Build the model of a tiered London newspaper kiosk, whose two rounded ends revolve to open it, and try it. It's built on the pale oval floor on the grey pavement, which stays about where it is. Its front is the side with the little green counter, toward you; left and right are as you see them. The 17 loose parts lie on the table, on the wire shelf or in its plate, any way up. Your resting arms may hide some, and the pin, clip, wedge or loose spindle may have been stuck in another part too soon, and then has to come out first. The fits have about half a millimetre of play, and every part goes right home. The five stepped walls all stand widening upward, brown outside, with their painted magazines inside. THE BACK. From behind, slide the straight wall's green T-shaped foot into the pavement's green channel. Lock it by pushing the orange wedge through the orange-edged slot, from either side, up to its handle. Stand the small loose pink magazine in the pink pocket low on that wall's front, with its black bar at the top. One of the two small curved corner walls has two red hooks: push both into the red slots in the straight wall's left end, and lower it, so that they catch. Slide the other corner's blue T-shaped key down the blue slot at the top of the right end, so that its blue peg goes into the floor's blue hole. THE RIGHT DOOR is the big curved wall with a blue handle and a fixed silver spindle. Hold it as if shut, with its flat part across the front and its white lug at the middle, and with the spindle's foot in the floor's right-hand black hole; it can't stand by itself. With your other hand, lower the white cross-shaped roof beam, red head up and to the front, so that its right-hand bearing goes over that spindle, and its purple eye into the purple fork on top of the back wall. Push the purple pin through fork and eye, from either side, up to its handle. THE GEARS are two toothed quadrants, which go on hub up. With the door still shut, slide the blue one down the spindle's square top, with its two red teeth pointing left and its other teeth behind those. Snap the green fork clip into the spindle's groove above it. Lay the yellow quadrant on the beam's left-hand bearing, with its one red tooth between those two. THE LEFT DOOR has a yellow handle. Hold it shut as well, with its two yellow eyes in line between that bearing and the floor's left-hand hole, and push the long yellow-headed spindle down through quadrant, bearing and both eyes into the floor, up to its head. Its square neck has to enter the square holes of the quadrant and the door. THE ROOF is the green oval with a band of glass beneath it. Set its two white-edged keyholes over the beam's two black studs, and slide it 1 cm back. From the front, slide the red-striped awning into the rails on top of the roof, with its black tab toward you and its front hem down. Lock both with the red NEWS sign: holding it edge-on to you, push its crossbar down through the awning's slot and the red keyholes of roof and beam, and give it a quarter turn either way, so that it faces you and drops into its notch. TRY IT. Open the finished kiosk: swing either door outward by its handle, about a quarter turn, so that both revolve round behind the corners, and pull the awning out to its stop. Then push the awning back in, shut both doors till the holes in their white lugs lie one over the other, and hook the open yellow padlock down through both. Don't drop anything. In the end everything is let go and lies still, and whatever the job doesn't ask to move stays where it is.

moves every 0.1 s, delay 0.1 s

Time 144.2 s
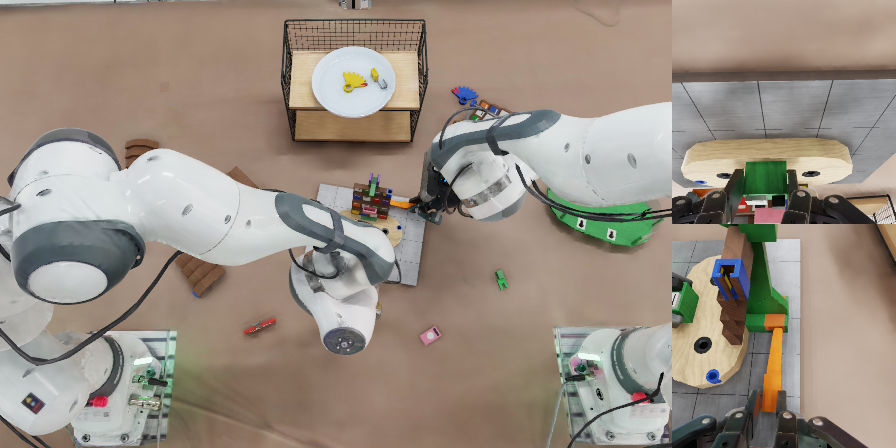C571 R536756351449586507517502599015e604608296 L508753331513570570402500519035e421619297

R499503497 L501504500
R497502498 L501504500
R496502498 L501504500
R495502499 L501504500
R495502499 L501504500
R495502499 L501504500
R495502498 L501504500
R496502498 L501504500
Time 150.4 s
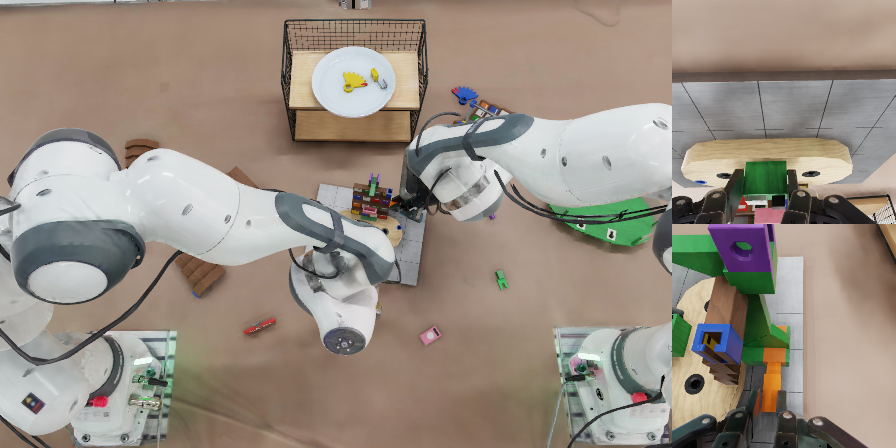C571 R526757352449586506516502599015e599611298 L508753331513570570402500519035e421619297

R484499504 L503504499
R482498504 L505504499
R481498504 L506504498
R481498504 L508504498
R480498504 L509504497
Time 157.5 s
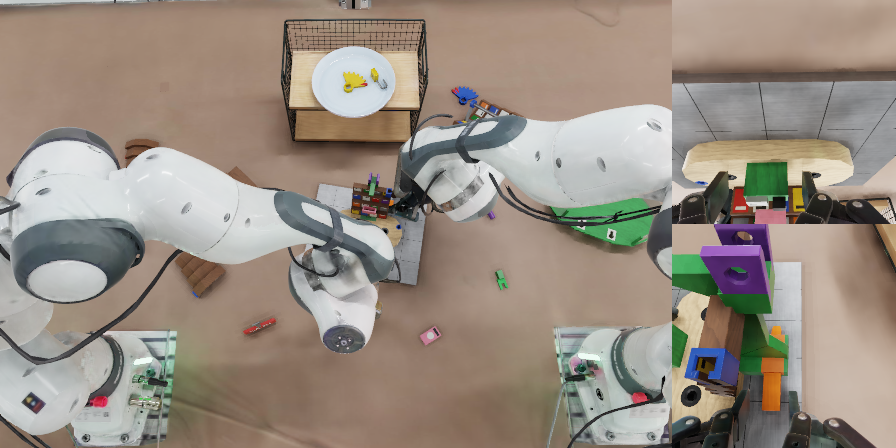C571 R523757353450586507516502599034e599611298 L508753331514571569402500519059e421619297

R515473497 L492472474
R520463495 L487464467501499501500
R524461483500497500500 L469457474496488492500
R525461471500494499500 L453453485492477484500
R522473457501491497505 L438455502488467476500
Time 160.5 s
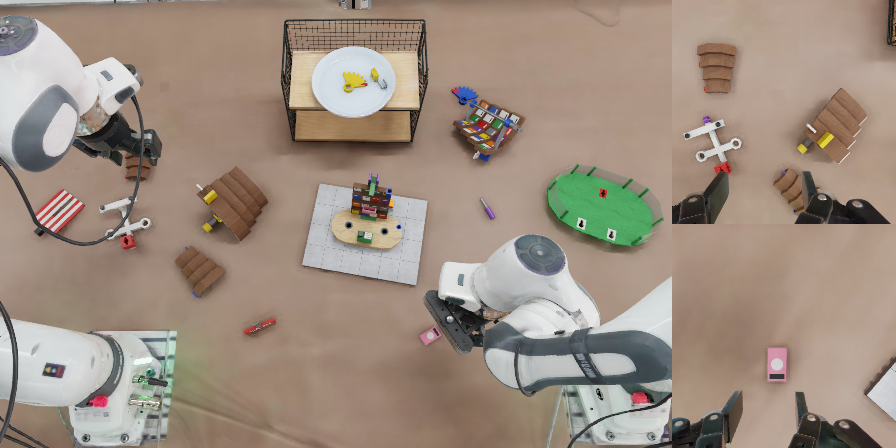C571 R549745281480597487447500585045e629594263 L400696350500600505600500500059e372597236

R497497501 L506503498495498500500
R498499502 L506502499495499500500
R499500502 L505502500496499500500
L504501501497500500500
L503501501
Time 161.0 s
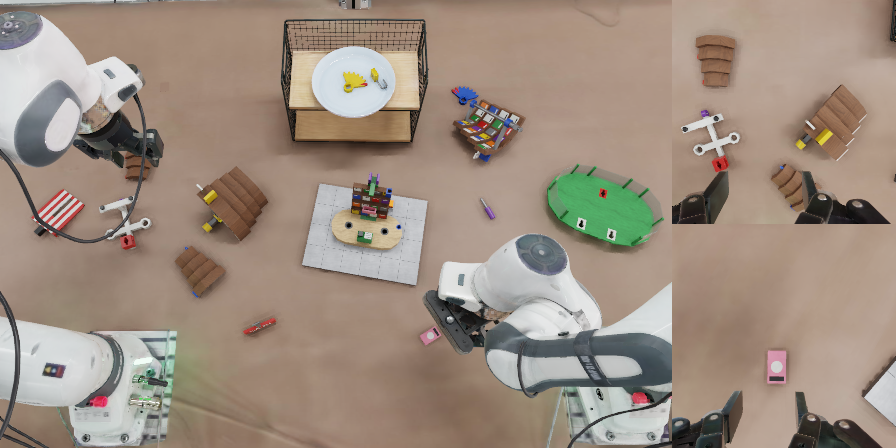C571 R549744281479597487448500585045e630594262 L401697350500600501600500502059e373596238

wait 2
L500499498
L499499498
L499499498
L499499498
L499499498
L499499498
L499499498
L499499498
L499499498
L499499498
L499499498
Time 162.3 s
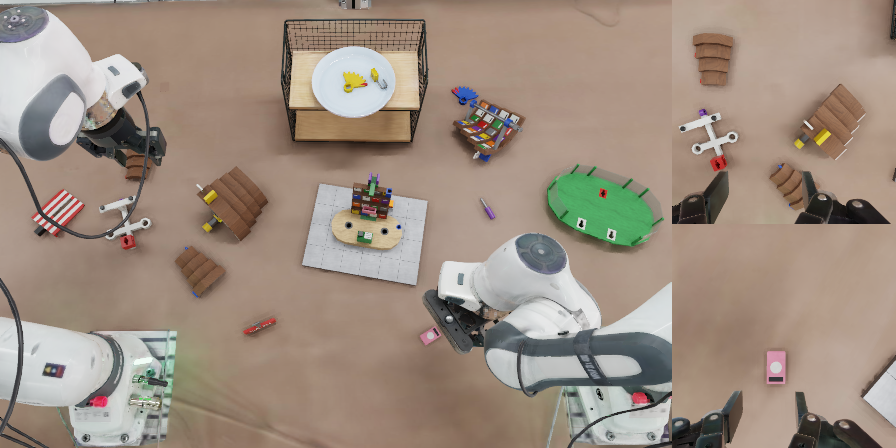C571 R548744281479597487448500585045e630594262 L402697351500600500600500502059e373596240

L499500497
L499501497
L499501498
hold
hold
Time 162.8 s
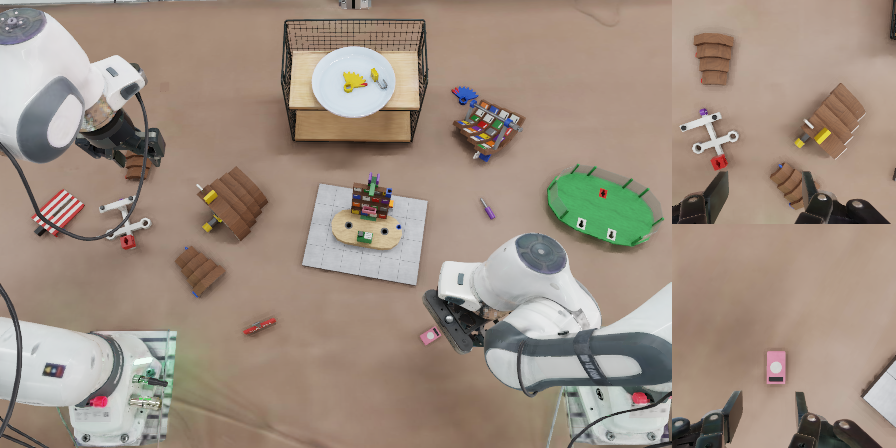C571 R548744281479597487448500585045e629594262 L402696350500600500600500502059e373596239

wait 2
R499507499
R498513498
R497522497
R494529496501500502500
R493533495
R493535494
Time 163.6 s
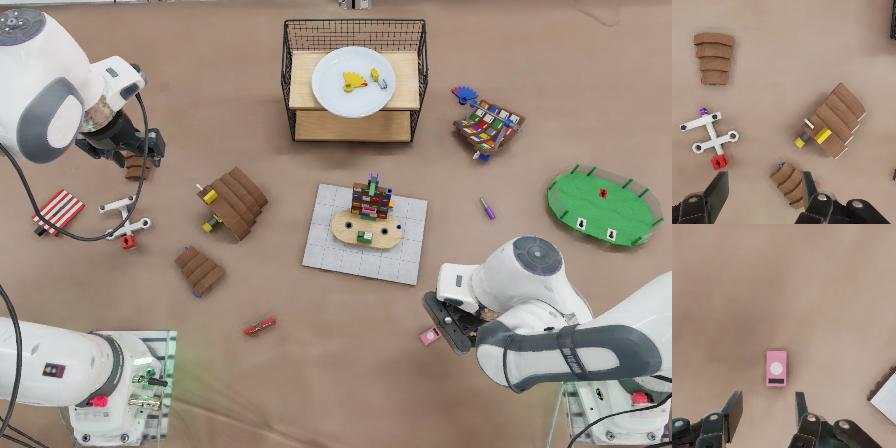C571 R548750281478597486447500585045e622595266 L402696350500600500600500502059e373596238

R493530495
R493524496
R493519498
R494516498
R496513499
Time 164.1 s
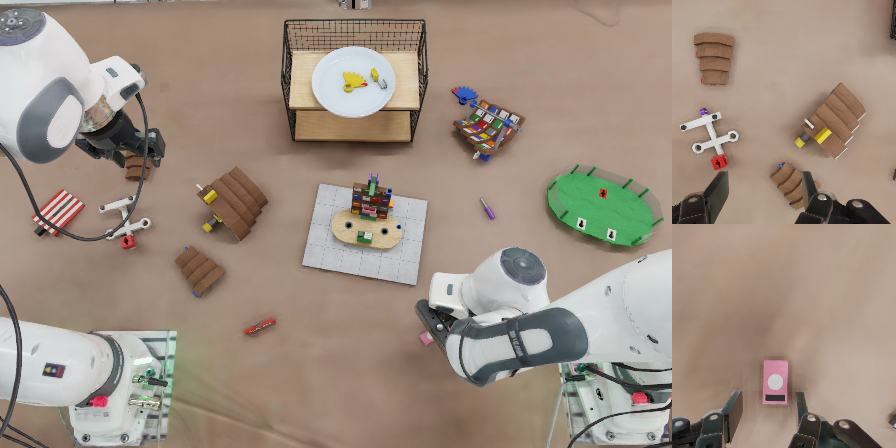C571 R546759279479597486447501585045e609599271 L402696350500600500600500502059e373596238

R497512499
R499509500
R500507501
R501504502
R501502502
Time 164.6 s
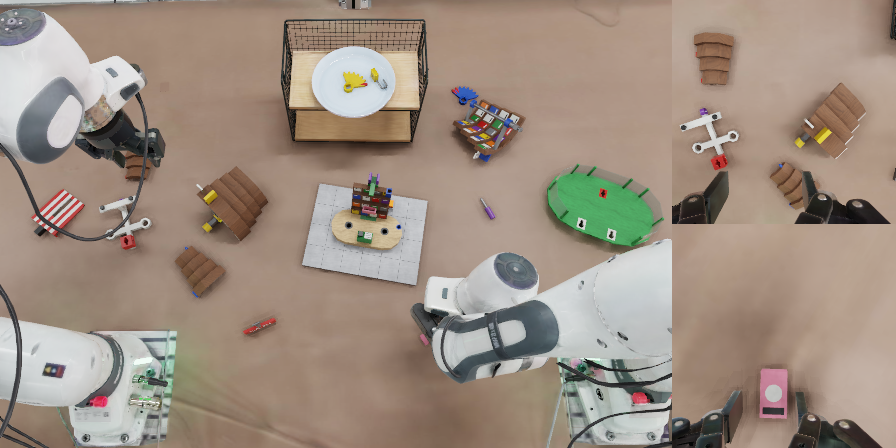C571 R545762278479597485447501585045e604601273 L402696350500600500600500502059e373596238

R502501502
R502500502
R502500503
R502500502
R502500501
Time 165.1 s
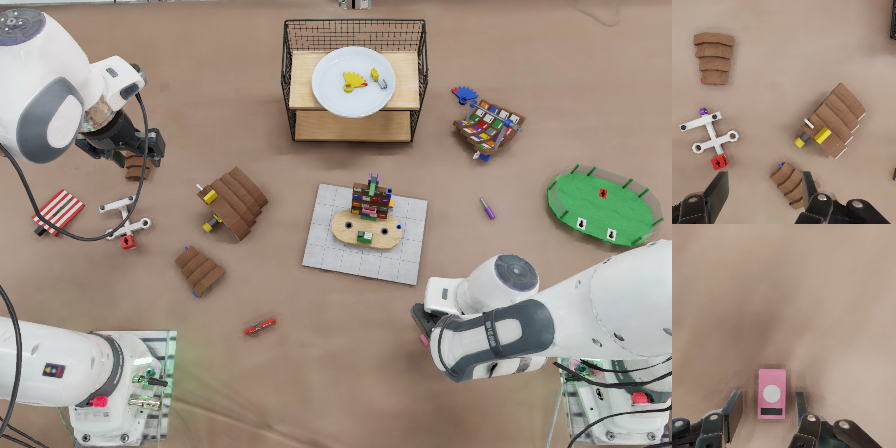C571 R545763279478597487447500585045e603601273 L402696350500600500600500502059e373596238

hold
hold
hold
hold
R501500500500499500460
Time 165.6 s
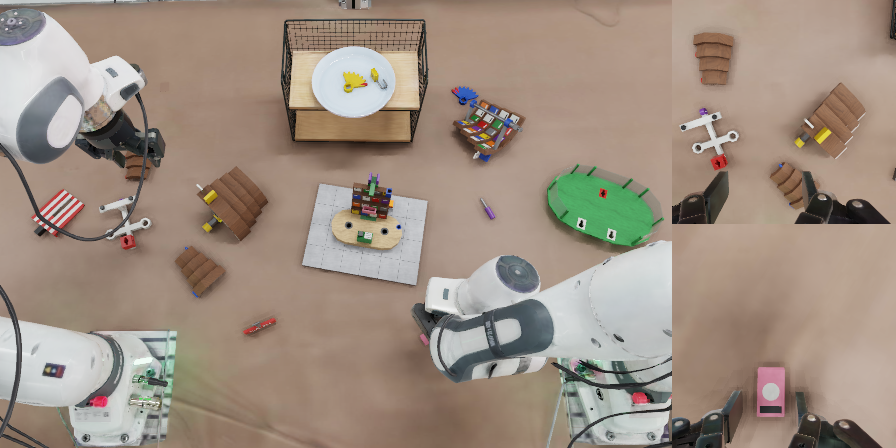C571 R545763279478597487447499585045e603601273 L402696350500600500600500502059e373596238

R501500500500499500460
R501500500500500500460
R501500499500500500472
R501500498499500500477
R501500498499500500477
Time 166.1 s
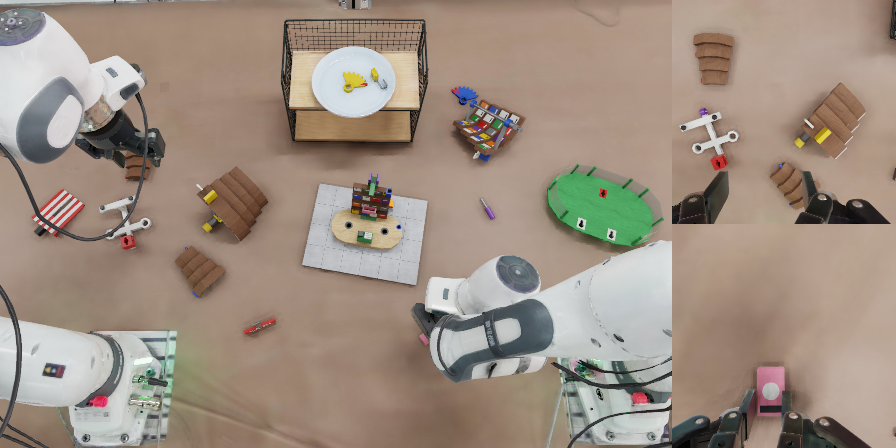C571 R545763279478597488447499585023e603601273 L402696350500600500600500502059e373596238

R501500498499500500477
R501500498
R501500498
R501500498
R501500498
R501500498
R501500498
R501500498
hold
R501500498
hold
R501500498
R501500498
R501494498
R501487498
R501466498
R502445500
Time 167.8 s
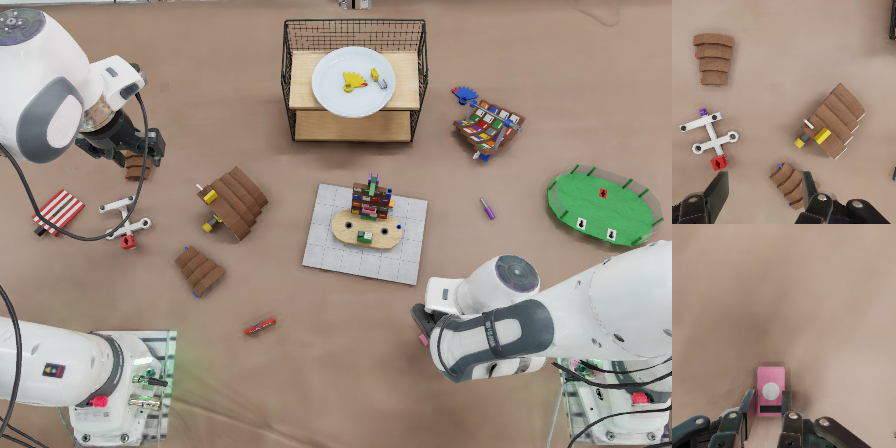C571 R544762278479597487446500584023e606601272 L402696350500600500600500502059e373596238

R504421502503501500490
R508405502505500502490
R506400513514497500490
R503403527522494498490
R492426549535490494490
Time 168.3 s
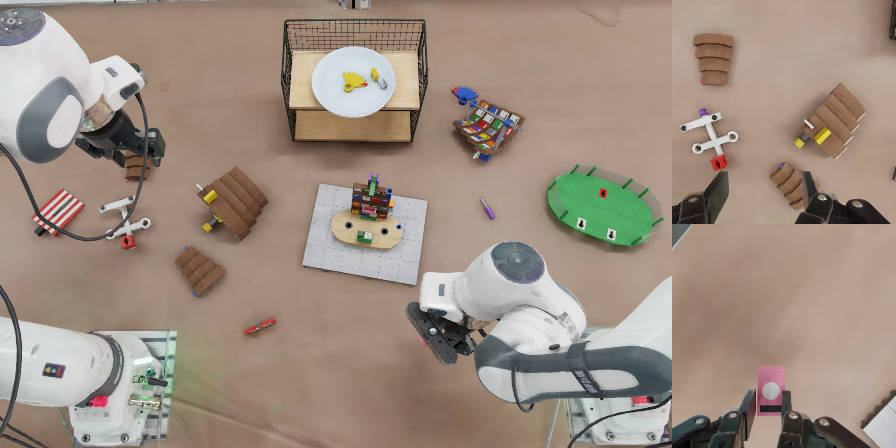C571 R541735278482598490441498580023e629594260 L402696350500600500600500502059e373596238

R480448565544486490490
R468469573547484486490
R461483570544484483490
R463489555532488487490
R461496547527490485490
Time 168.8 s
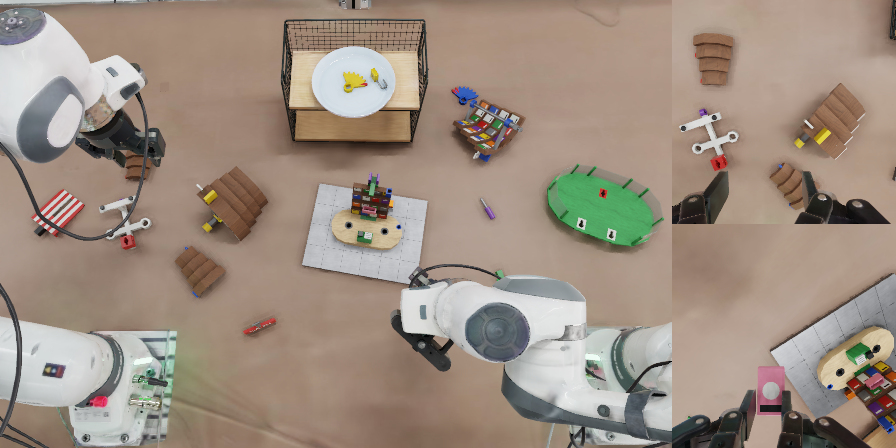C571 R536722298494592539424471558023e634595248 L402697350500600500600500502059e373596239

R463496537520493489490
R461498536521492487490
R460496531517493491490
R456500527519494489490
R458503521515496491490
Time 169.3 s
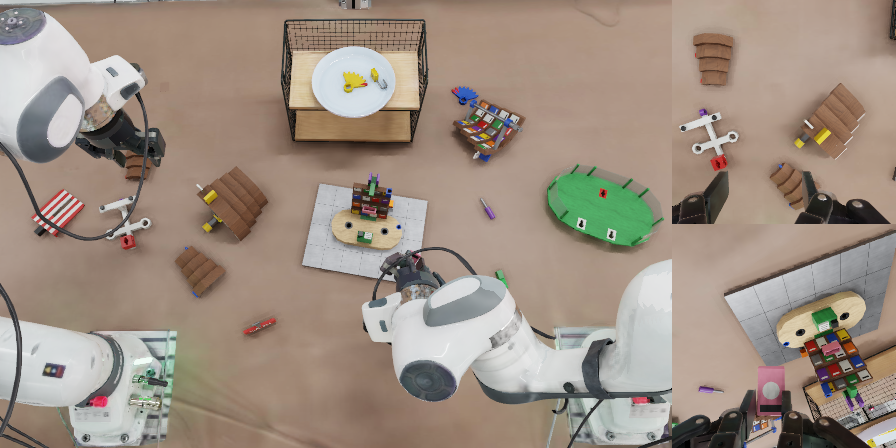C571 R528719313505572570410473534023e614599268 L402696350500600500600500502059e373596239

R451508521522494485490
R444515523528493478490
R439520524535493472490
R451532538529496476490
R466539554522498482490
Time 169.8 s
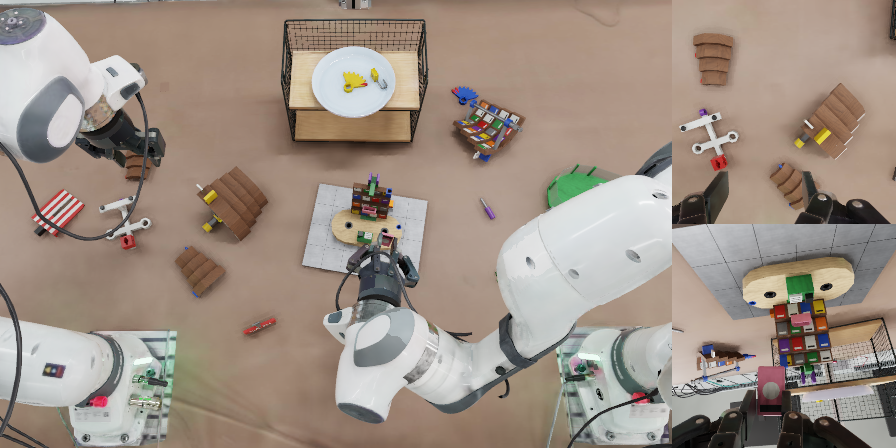C571 R515720321514543589403490520023e592612290 L402696350500600500600500502059e373596239

R481535562512499491490
R491524563507500497490
R493512550504500500490
R491507536502498502490
R488505523501497503490
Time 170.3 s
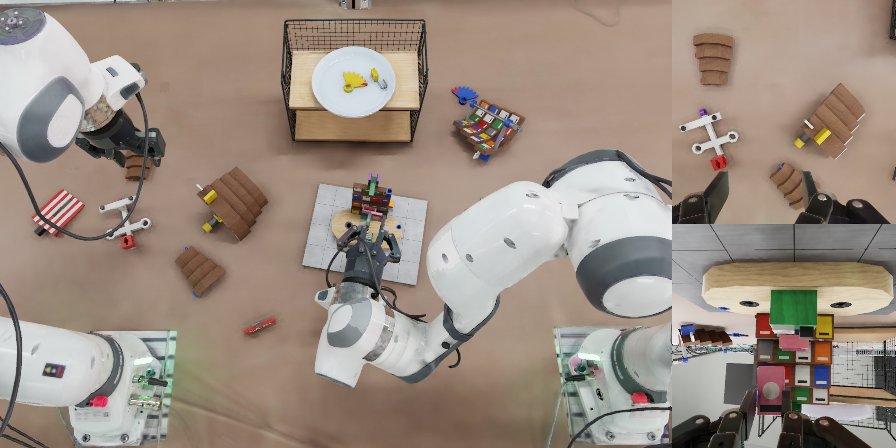C571 R513735338520527594402503521023e576630296 L402696350500600500600500502059e373596239

R487505517501496504490
R486503512501497504490
R487502510501497504490
R487500509502497504490
R487500509502497504490
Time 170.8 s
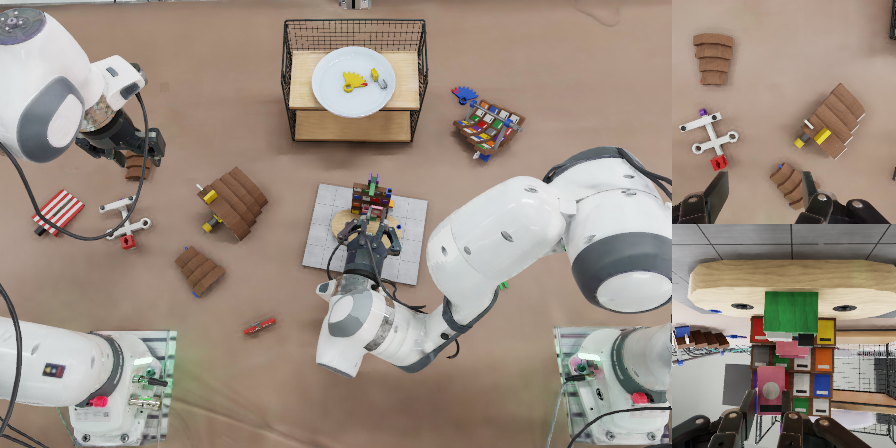C571 R514736341520527594402503520023e576631297 L402696350500600500600500502059e373596239

R487499509502497504490
R487499508502497504490
R490500507501498504490
R494501505500499503490
R497501503
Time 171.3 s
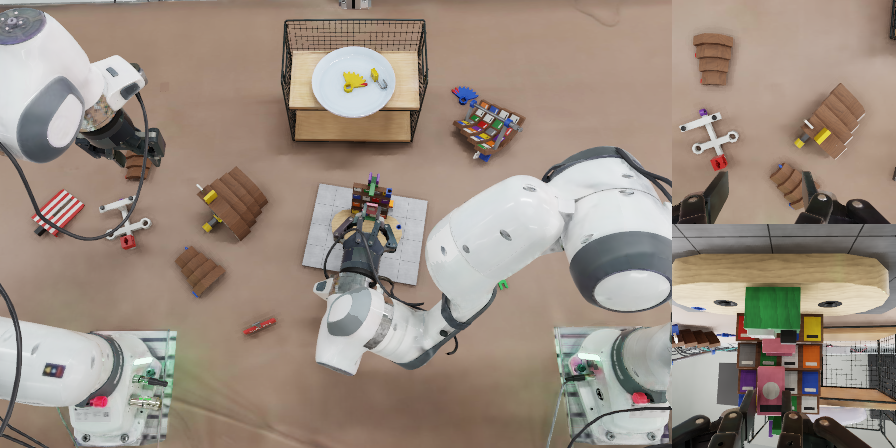C571 R511736343517526595402501518023e576632297 L402696350500600500600500502059e373596239

hold
hold
hold
R500500498
R500500498
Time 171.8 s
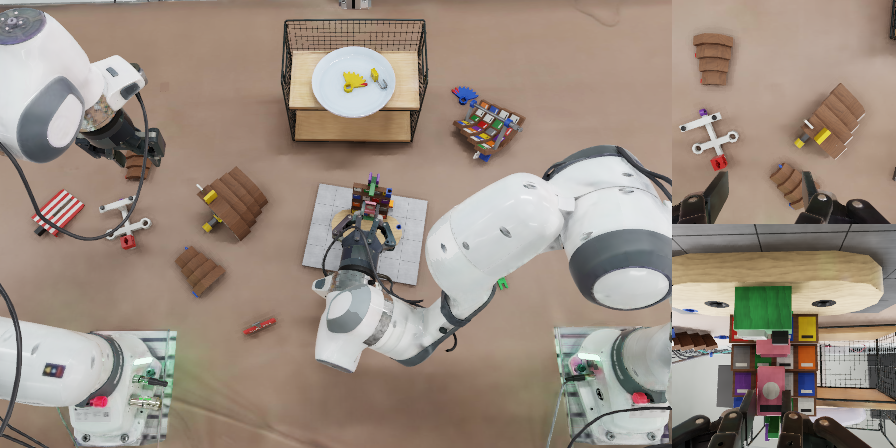C571 R510736344517526595402499518023e576632298 L402696350500600500600500502059e373596239

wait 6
R501500502
R501502503500501500490
R501504505
R501506506500502501490
R500506506
R500505505
R499504504
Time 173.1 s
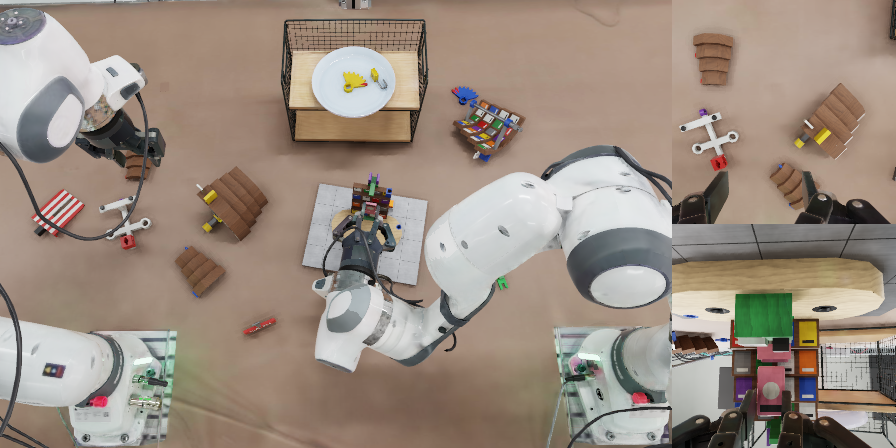C571 R510738344517527595402499518023e576633298 L402696350500600500600500502059e373596239

R499502504
R499501504
R499500504
R499500504
R499500503
R498500502
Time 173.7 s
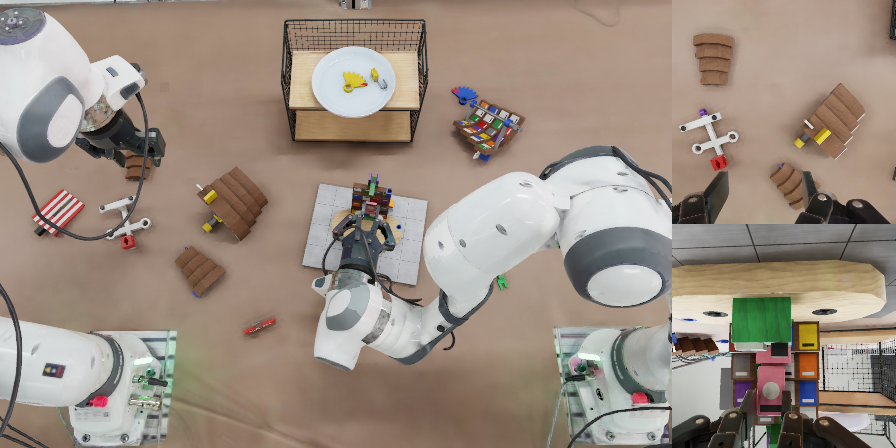C571 R510738345518527595402498519023e576633299 L402696350500600500600500502059e373596239

hold
hold
hold
hold
hold
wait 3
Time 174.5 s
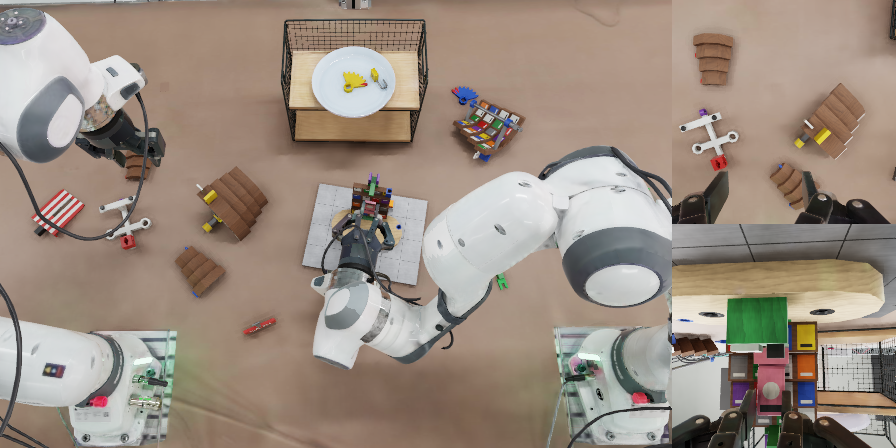C571 R510738345518527595402498519023e576634299 L402696350500600500600500502059e373596239

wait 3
R501500500
R501501500
R501502500501499499490
R501503500
R501504499
R501505499501499499490
R501504499
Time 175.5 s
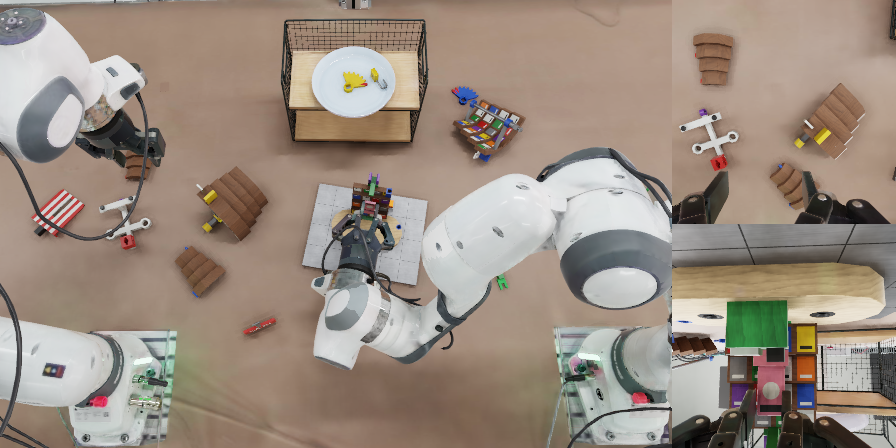C571 R510739345518526595402499519023e575634298 L402696350500600500600500502059e373596239

R501503500502499499490
R501502500
hold
hold
hold
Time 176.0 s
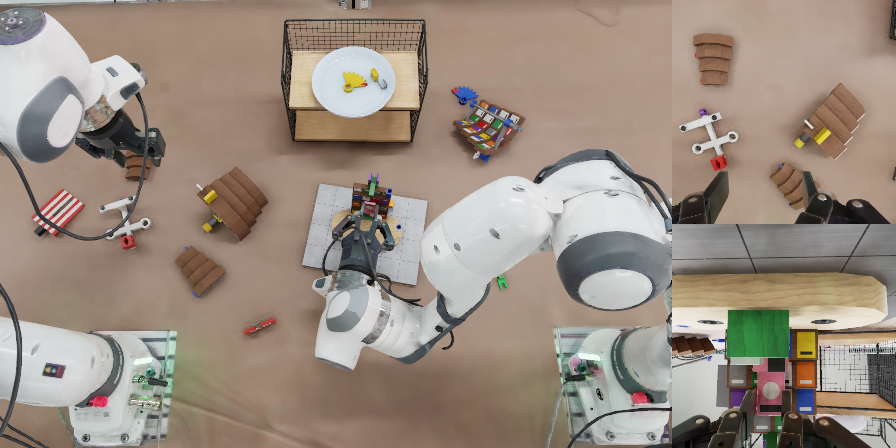C571 R510740345517525595402499518023e575635298 L402696350500600500600500502059e373596239

hold
R501502499
R501504499
R501507499
R501508500
R500509500
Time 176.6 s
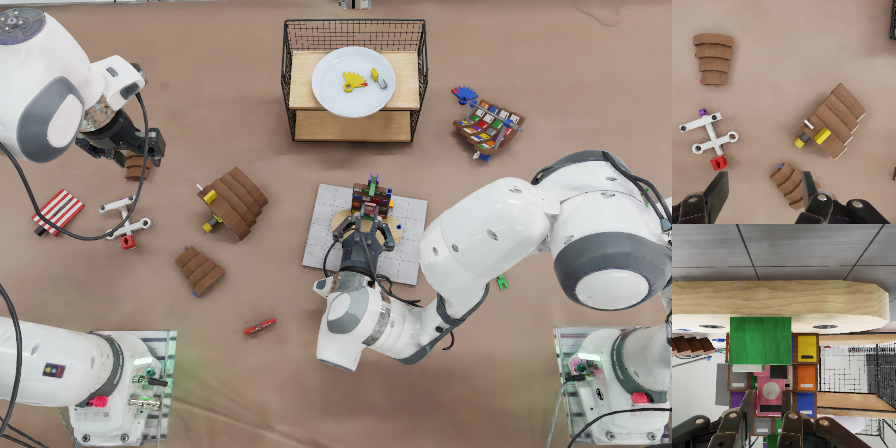C571 R510741345516524596401500517023e574636298 L402696350500600500600500502059e373596239

R500509500
R500509500
R500509500
R500509500
R500509500
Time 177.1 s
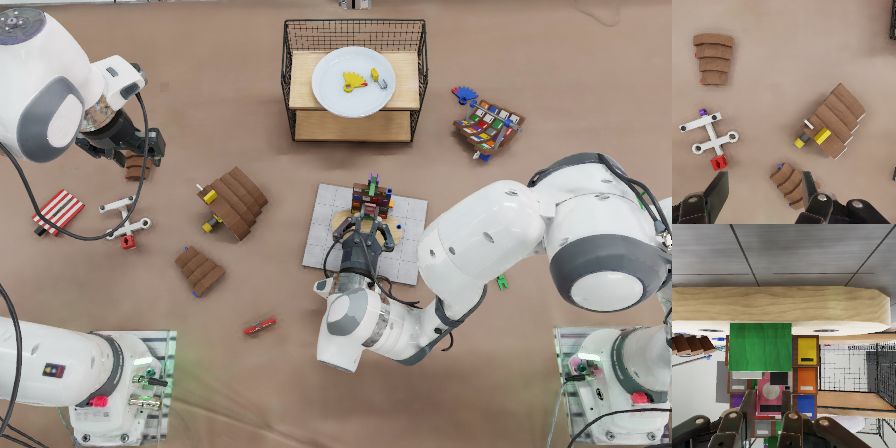C571 R510742345517523596401500517023e573637298 L402696350500600500600500502059e373596239

R500509500
R500500500500500500490
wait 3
R500503500
R500505500
R500508500
R500510500
R500510500
R500510500
R500510500
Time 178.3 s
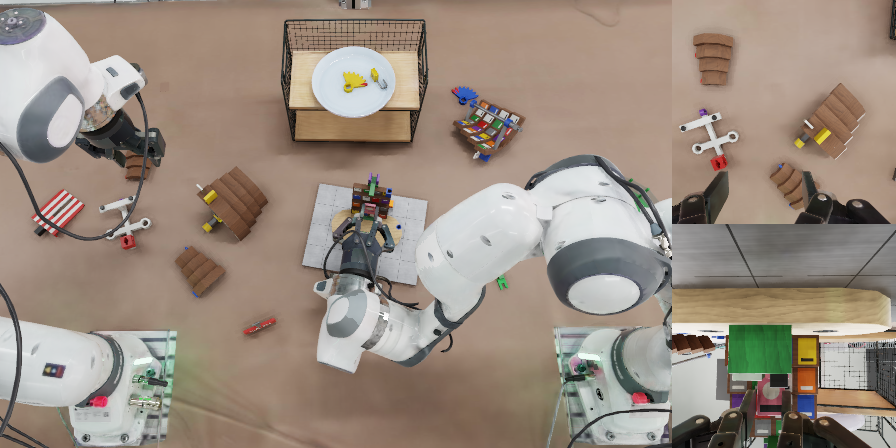C571 R510742345517521596401500517023e573637297 L402696350500600500600500502059e373596239

R500510500
R500510500
R500510500
R500510500
R500510500
R500505500498500501523
R500500500498500501523
R500500500498500501523
R501499501499500500515
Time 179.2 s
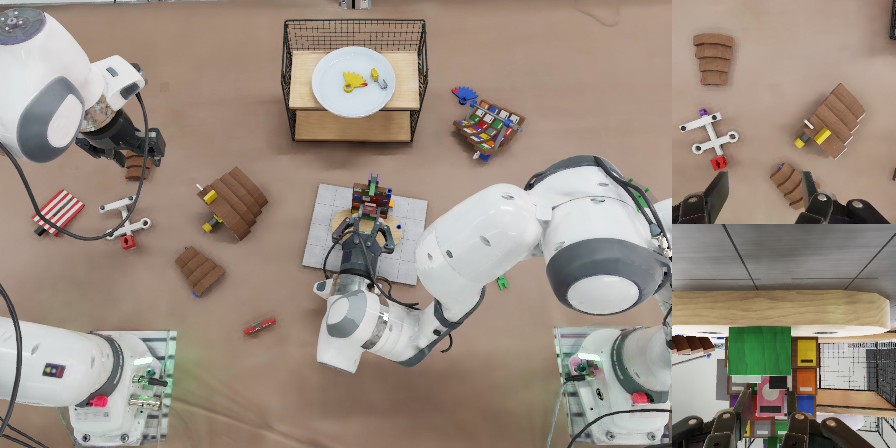C571 R510742345516522596401500517043e573638297 L402696350500600500600500502059e373596239

R501498501
R501498501
R501497501
R501497501
R501497501
R501497501
R501497501
R501497501
R501497501
R501497500
R501497500
R500497499
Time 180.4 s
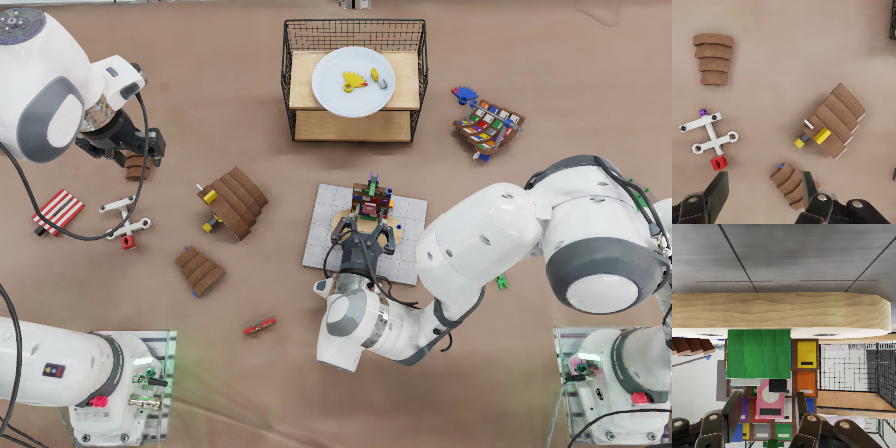C571 R510742345517522596401499517046e573638298 L402696350500600500600500502059e373596239

R500497499
R501498499
hold
R502500499
R502500499
R502500499
R502500499
